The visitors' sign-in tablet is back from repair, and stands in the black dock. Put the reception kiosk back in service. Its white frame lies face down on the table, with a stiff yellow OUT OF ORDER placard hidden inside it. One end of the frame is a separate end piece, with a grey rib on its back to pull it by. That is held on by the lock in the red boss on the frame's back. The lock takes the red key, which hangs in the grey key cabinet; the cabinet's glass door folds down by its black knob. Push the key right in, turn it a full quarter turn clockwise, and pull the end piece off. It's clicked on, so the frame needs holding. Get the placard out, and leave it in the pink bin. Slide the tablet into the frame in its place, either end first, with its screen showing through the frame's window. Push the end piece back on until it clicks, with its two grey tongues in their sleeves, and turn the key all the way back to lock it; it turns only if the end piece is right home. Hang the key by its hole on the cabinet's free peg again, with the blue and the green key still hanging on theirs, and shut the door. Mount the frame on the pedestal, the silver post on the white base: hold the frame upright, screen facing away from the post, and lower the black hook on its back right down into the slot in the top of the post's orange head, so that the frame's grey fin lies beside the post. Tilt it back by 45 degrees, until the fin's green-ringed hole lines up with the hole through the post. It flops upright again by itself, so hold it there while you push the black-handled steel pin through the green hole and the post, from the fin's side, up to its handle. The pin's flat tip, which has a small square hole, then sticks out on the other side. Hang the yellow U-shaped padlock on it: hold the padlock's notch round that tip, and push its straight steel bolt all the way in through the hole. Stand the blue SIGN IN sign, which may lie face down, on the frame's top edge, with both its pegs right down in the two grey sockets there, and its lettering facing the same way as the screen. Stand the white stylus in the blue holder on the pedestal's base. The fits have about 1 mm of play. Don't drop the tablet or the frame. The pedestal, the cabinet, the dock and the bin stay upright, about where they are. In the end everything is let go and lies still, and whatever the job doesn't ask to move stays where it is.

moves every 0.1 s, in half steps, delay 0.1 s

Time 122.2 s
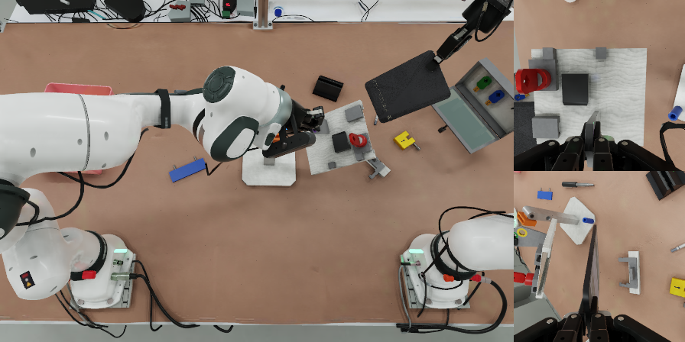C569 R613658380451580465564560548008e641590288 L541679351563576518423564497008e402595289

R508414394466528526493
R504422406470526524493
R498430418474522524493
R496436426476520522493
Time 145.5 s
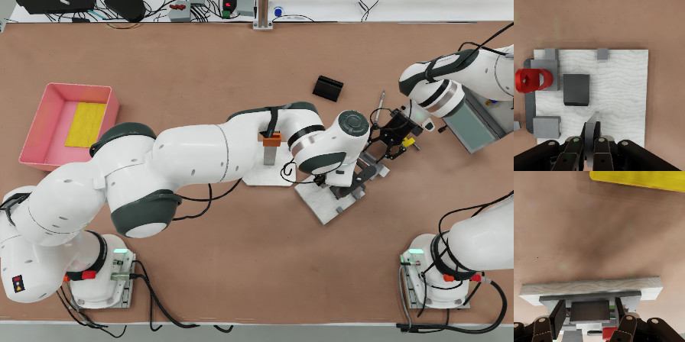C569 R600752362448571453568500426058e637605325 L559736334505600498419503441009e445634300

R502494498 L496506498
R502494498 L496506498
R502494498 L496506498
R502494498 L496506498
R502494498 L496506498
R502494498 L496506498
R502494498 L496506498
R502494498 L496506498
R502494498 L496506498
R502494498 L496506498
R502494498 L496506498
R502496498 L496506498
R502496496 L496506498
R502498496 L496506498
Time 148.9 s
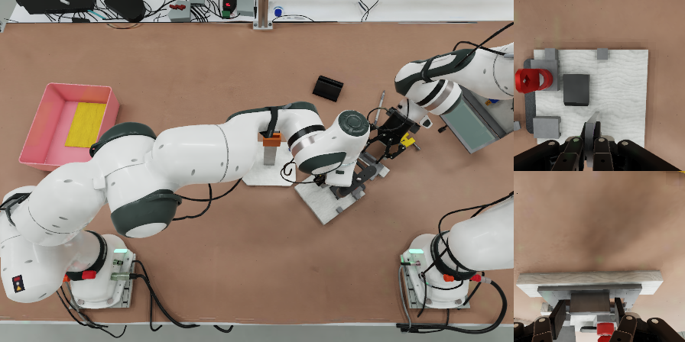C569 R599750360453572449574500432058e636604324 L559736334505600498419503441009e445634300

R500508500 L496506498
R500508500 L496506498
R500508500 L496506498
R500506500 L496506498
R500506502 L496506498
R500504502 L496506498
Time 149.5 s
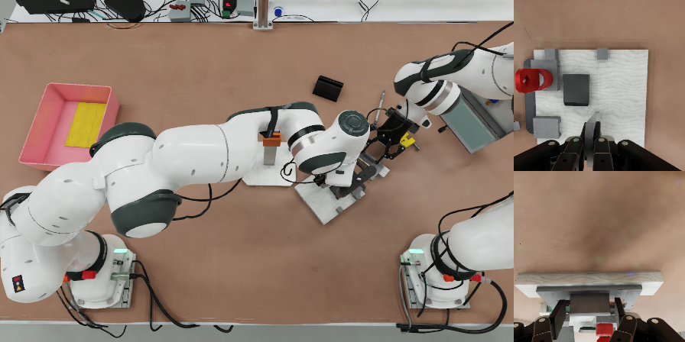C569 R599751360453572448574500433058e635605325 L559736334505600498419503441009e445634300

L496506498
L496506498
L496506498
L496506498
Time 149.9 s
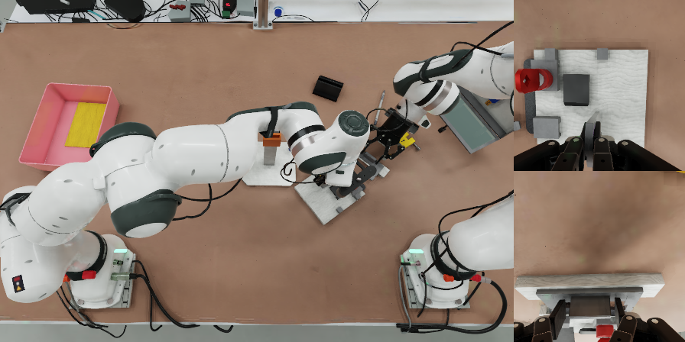C569 R599751360453571448574500433058e635605325 L559736334505600498419503441009e445634300

L496506498
R502498500500500500460 L496506498
R502498500500500500460 L496506498
R500498500500500500460 L496506498
R502498500500500500460 L496506498
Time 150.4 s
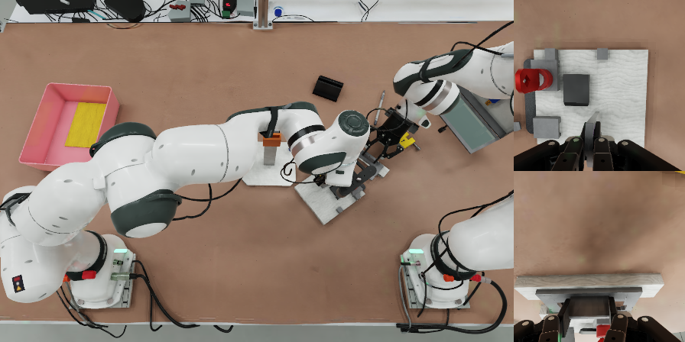C569 R599751360453571448574500433045e635605325 L559736334505600498419503441009e445634300

R502498500500500500460 L496506498
R502498500500500500460 L496506498
L496506498
L496506498
L496506498
L496506498
L496506498
L496506498
R500478500 L496506498
R500456500 L496506498
R502444498500508502490 L496506498
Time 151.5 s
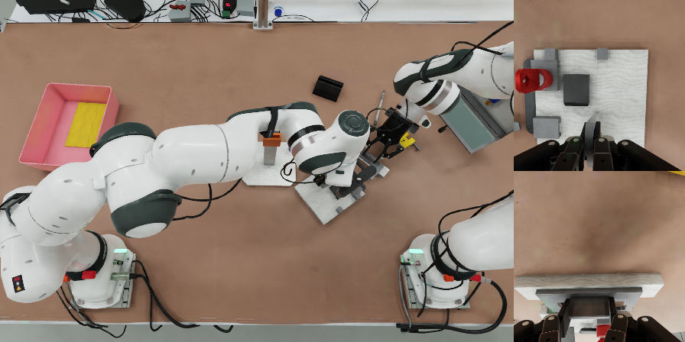C569 R599751360453571448574500433045e636605324 L559736334505600498419503441009e445634300

R504436496500514500490 L496506498
R508446490498528500490 L496506498
R508460482496538500490 L496506498
R500480478496538502490 L496506498
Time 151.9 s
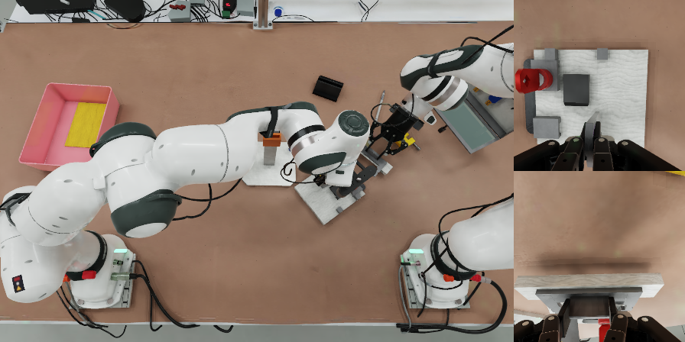C569 R601745361449571450570500429045e637602322 L559736334505600498419503441009e445634300

R494496478498534502490 L496506498
R488512484500526500490 L496506498
R484524490502520500490 L496506498
R482532494502514500490 L496506498
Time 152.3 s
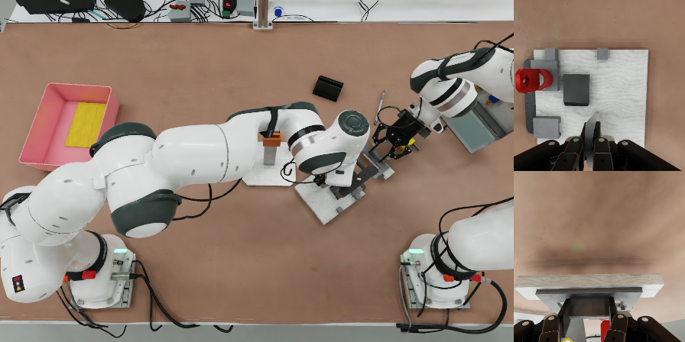C569 R602746358444569455562499421045e638601320 L559736334505600498419503441009e445634300

R482538498502510500490 L496506498
R474534494502508500490 L496506498
R466528490502508500490 L496506498
R466520492502508500490 L496506498
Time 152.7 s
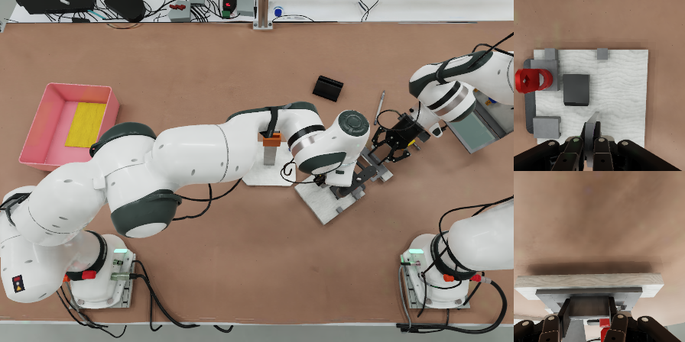C569 R601749357443569456560498420045e638602321 L559736334505600498419503441009e445634300

R464512490504506500490 L496506498
R466508490504506500490 L496506498
R468508490504506500490 L496506498
R468506490504508500490 L496506498
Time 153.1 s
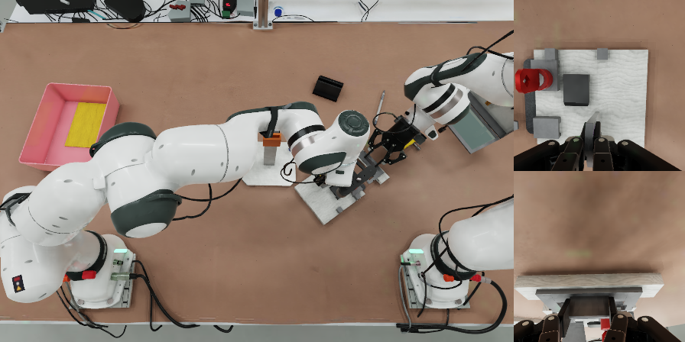C569 R599750356443569455561498421045e637602321 L559736334505600498419503441009e445634300

R468504488504508500490 L496506498
R468504488504508500490 L496506498
R472502490504508500490 L496506498
R478502492504506500490 L496506498
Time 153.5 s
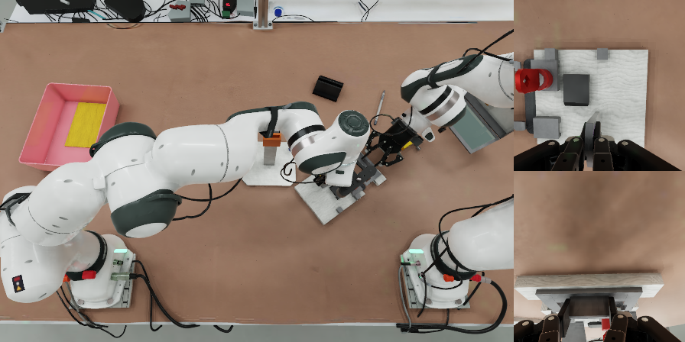C569 R596751355443569455560498420045e637602321 L559736334505600498419503441009e445634300

R482500496504506500490 L496506498
R484500498504508500490 L496506498
R484500498504508500490 L496506498
R484500498504508500490 L496506498
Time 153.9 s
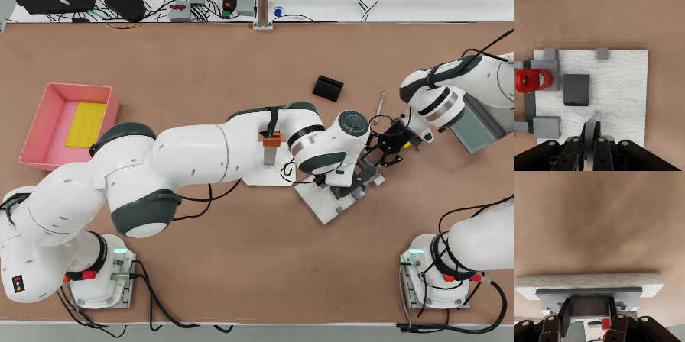C569 R595751355442569456560499420045e636602321 L559736334505600498419503441009e445634300

R488500496504506500490 L496506498
R494498496 L496506498
R498498496 L496506498
R498496496 L496506498
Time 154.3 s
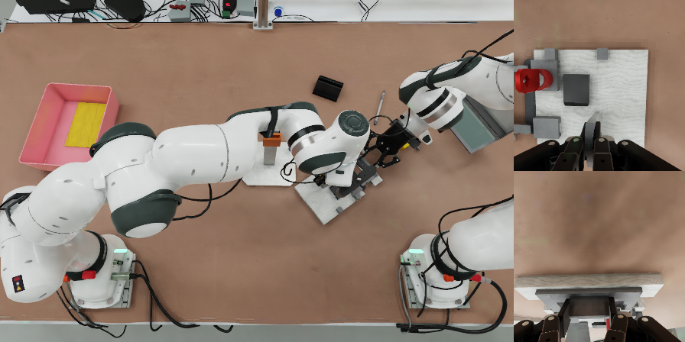C569 R594751354441569458558500418045e636602320 L559736334505600498419503441009e445634300

R500496498 L496506498
L496506498
R500496502 L496506498
R500496504 L496506498
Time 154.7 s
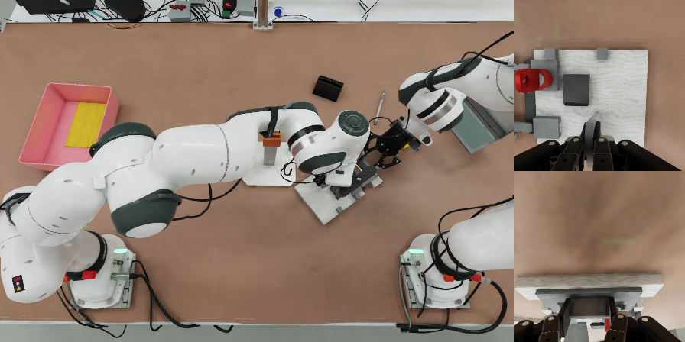C569 R594751354442570459558500419045e636601320 L559736334505600498419503441009e445634300

R500496504 L496506498
R500496504 L496506498
L496506498
L496506498
L496506498
L496506498
L496506498
R498500498 L496506498
R494500496500498500490 L496506498
R492500494 L496506498
R490500490 L496506498
R488498488 L496506498
R486500488502498498490 L496506498
R486500486 L496506498
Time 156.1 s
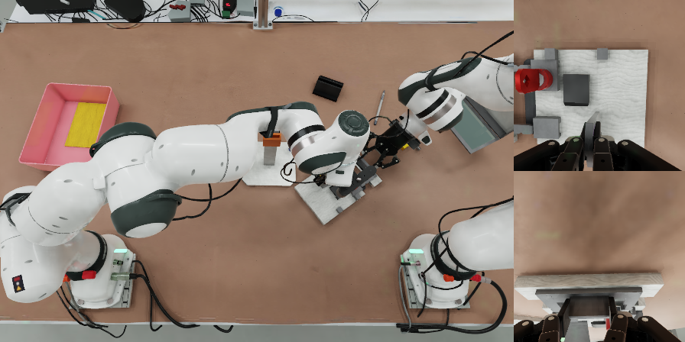C569 R593751353441570458558500419045e635601319 L559736334505600498419503441009e445634300

R486500484 L496506498
R486502484 L496506498
R484500482 L496506498
R484500486 L496506498
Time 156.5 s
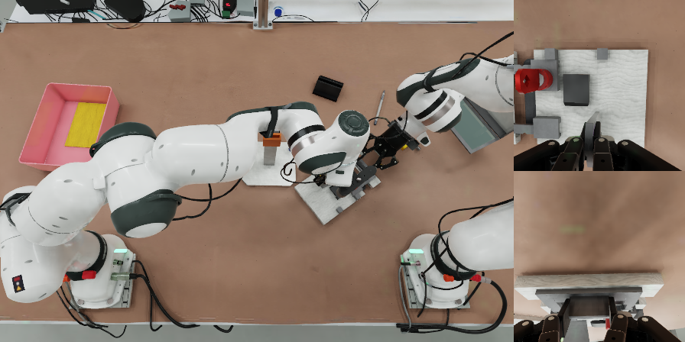C569 R591751352442570458558500419045e635601319 L559736334505600498419503441009e445634300

R488500490 L496506498
R494502494 L496506498
R496502496 L496506498
R496502496 L496506498
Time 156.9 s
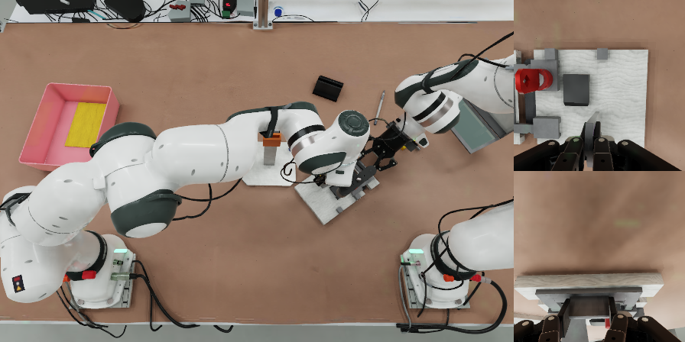C569 R590750351442570458559501419045e634600318 L559736334505600498419503441009e445634300

R498502496 L496506498
R498502496 L496506498
L496506498
L496506498
L496506498
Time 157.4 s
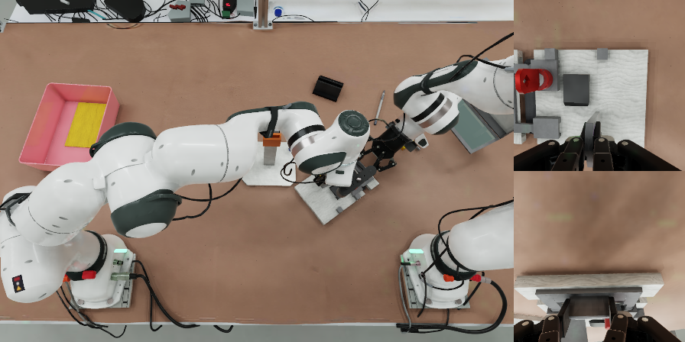C569 R590751351443571459559501419045e634600317 L559736334505600498419503441009e445634300

L496506498
L496506498
L496506498
R496502498 L496506498
R492504494 L496506498
R488506492 L496506498
R486508490 L496506498
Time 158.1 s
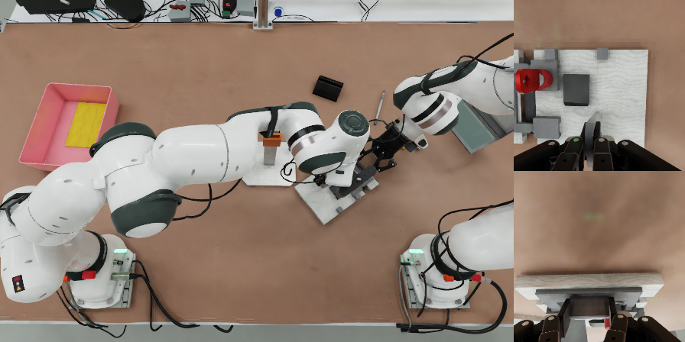C569 R589751350442571459559501419045e634600317 L559736334505600498419503441009e445634300

R484508490 L496506498
R482506488 L496506498
R480506484 L500506502
R476506482 L502506504
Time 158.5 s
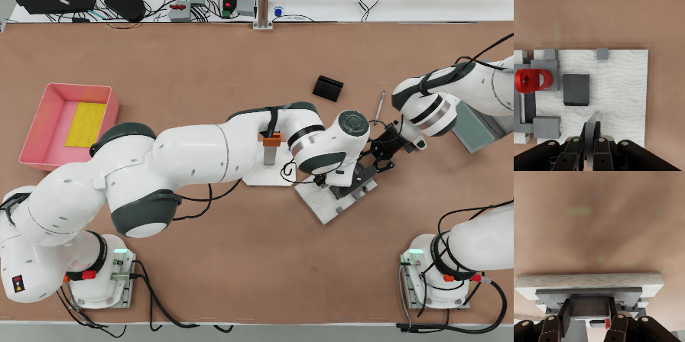C569 R588751350442571459558501419045e633600317 L559736334505600498419503441009e445634300

R474504480 L506506506
R474504478 L508506508
R474504478 L512506510
R476504480 L516506512
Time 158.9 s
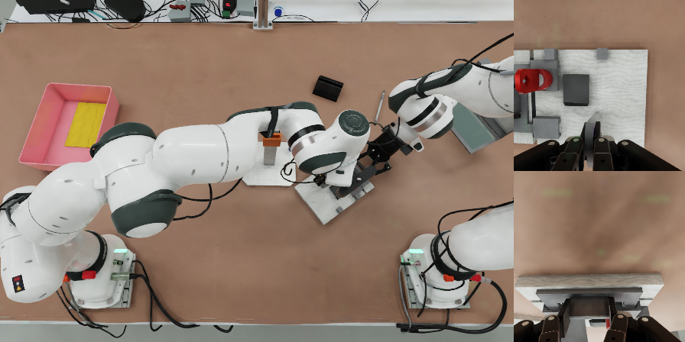C569 R585751348442571459558501419045e633600316 L558736334505600497419503441009e445634300

R474504480 L516506512
R472504478 L516506512
R476506482 L516506512
R472506478 L516506512
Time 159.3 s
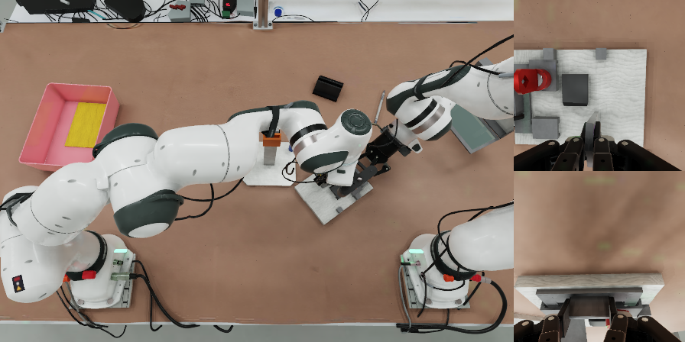C569 R584751347443572460558501419045e632599315 L558736334504600497419501442009e445635300

R468506476496498502490 L516506512
R468506474494498504490 L516506512
R462506472494496504490 L516506512
R458506468494496504490 L516506512
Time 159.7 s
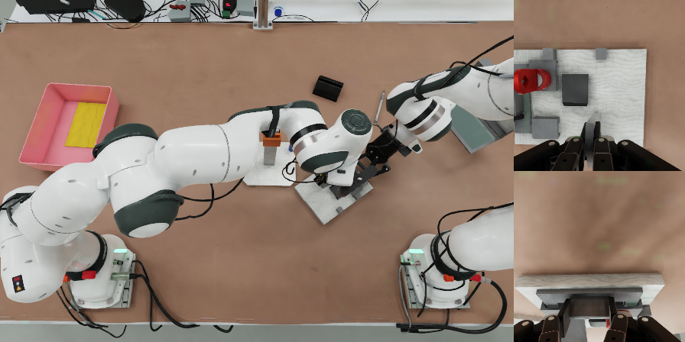C569 R584751347443572461558501418045e632599315 L558736334504600497419501442009e446635300

R458506468494496504490 L516506512
R458506468494496504490 L516506512
R458506468494496504490 L516506512
R458506468494496504490 L516506512
R458506468494496504490 L516506512
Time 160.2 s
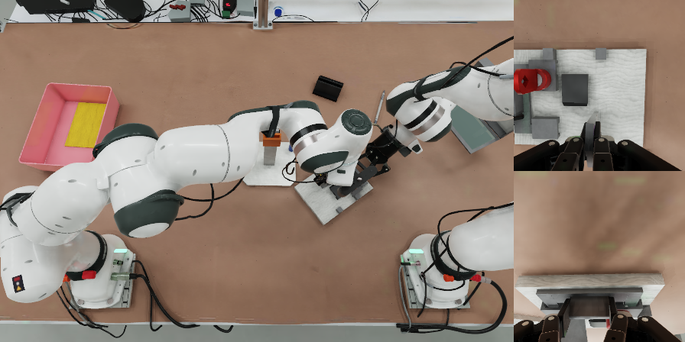C569 R584751347443572461557501418045e632599315 L558736334503600497419501442009e446635300

R458506468494496504490 L516506512
R458506468492496504490 L516506512
R458506468492494504490 L516506512
R458506468492494504490 L516506512
R458506468492494504490 L516506512
R458506468492494504490 L516506512
R468504476494496504490 L512504510
R480502484496498502490 L508504506
R490500492 L504502504500500498492
R500500500500500500490 L500500500500500500492
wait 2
R500500500500500500518 L500500500500500500528
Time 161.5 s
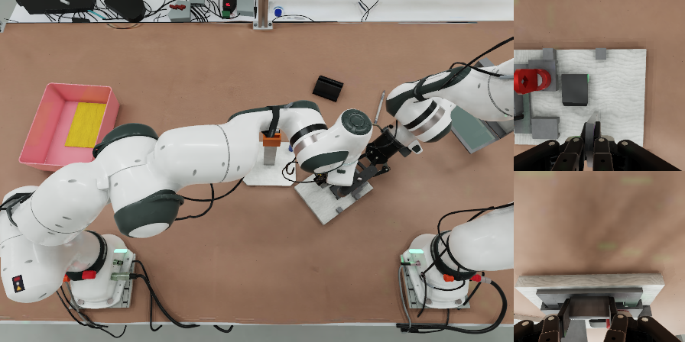C569 R584751347443573462557502418045e632599314 L558736334503600497419501442009e446635300

R500500500500500500518 L500500500500500500528
R500500500500500500518 L500500500500500500528
R500500500500500500515 L500496504500500500516
L502490508
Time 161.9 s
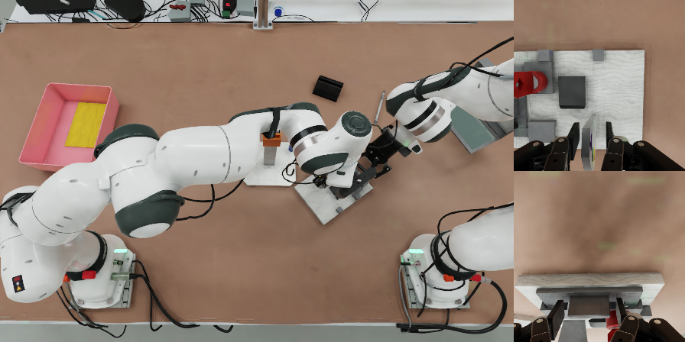C569 R584751347443573462557501418062e632599314 L558738333503600496418500442035e446636300

L502486508
L502488508
L500490504
L498494500
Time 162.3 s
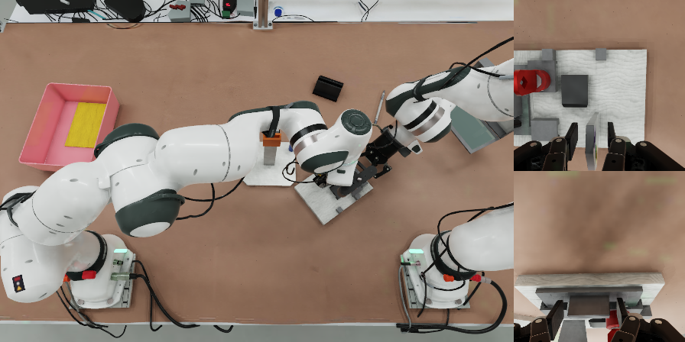C569 R584751347443573462557501418063e632599314 L559737334504600496419501442036e446636300

L496496498
L496498498
L496498500
L494498500
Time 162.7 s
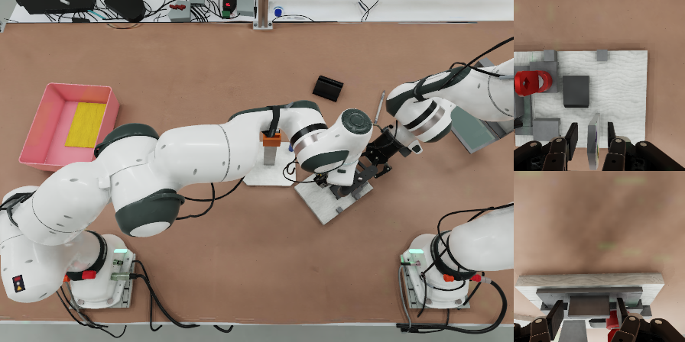C569 R584751347443573462557501418063e632598314 L559737334504600496418501442036e446636300

L494498502
R514480510 L494474502
R530460520 L496450502
R534446512494498508500 L494432496504500500500
R534438498486494514500 L492422492506500498500
R526442474478492522493 L482434466514498492500
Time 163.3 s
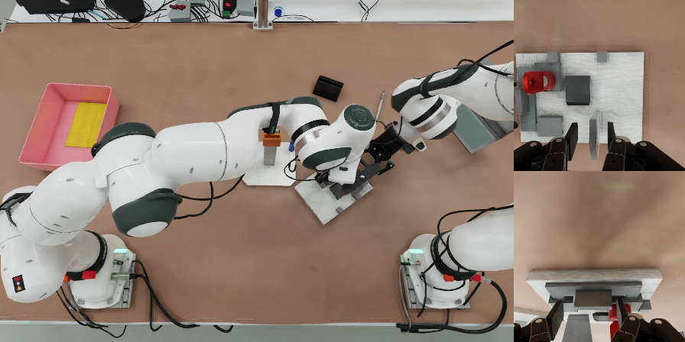C569 R586745349440570462556503417063e633597312 L559729334505600496418502442036e444632299

R520454458472490528493 L470450442522498488500
R516474464478490522493 L466472444520498490500
R510488464482488520500 L456484428522498488500
R506500464484486518500 L452490428524496484500
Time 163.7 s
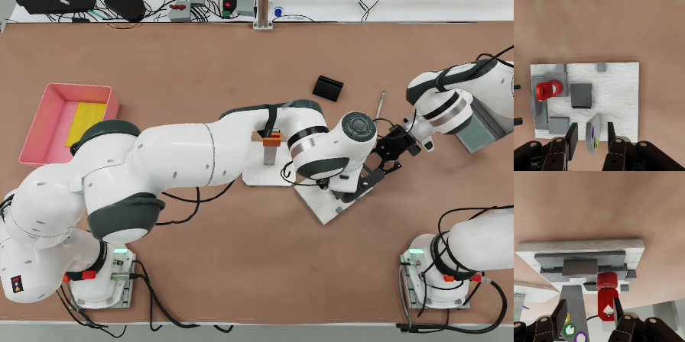C569 R587738344433560456556501417056e636596310 L559723327510599503418510444036e440624295

R502506464484486518500 L452492438526496484500
R498520466486488514500 L450492442524496484500
R496528470490490510500 L452490454522496486500
R494532476492492508500 L458488464518494486500
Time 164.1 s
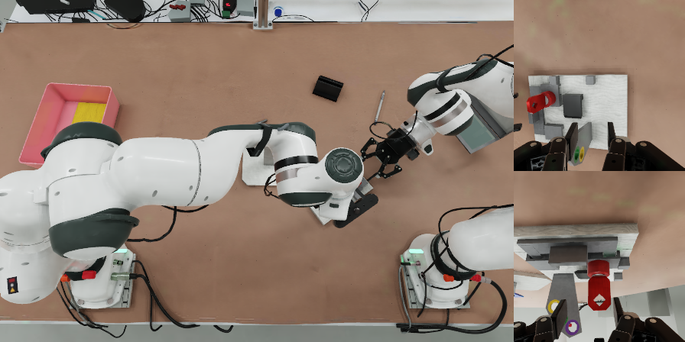C569 R585737339431553451558500418056e636597312 L555722315518597515419523446036e433614288

R490530480494492506500 L464488474516494488500
R486526482496492506500 L470490482514496490500
R486524486496494506500 L476490486512496490500
R486524488498496506500 L480492488510496492500
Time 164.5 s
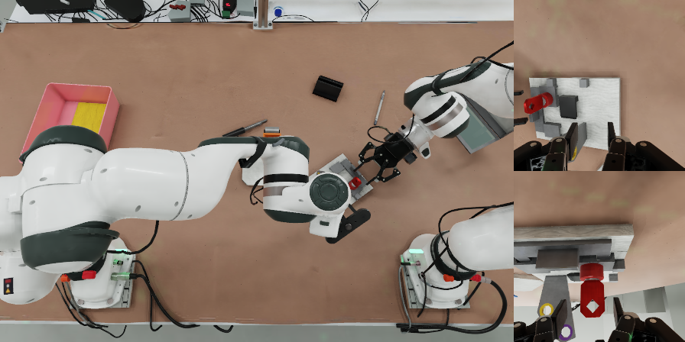C569 R584738337431551448559499420056e636598314 L552721310521596521420529447036e430610284

R488524492498496506500 L484492494508496492500
R488526490498498506500 L486492500506496494500
R486528490 L488492504504496494500
R484530490 L490494506504496494500
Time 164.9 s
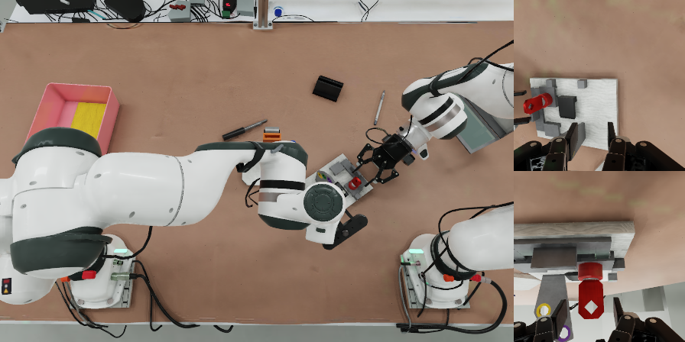C569 R583739336431550448559499420056e635598315 L551721309522595522421531448036e428609282

R488530492 L492494506504496496500
R490528494 L492494506504496496500
R494524498 L492494502
R494522500 L494494500
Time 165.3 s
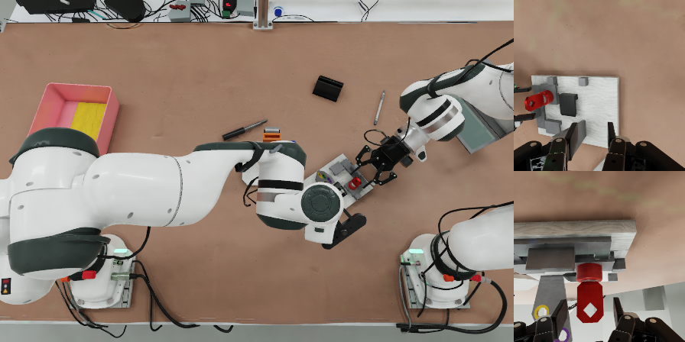C569 R582740335431550448559499420056e635599315 L551721310523594524422533447036e428608282

R496522500 L496496500
R496522500
R496520500
R496516502 L502502502
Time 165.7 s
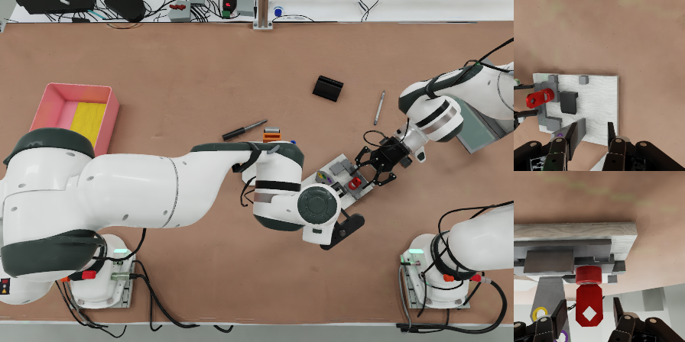C569 R581741334431550447560499420056e635600317 L550720310524594524422534447036e427607281

R498510506 L504504500
R500502510 L504504500
R502498508 L504502500
R502494504 L504502500
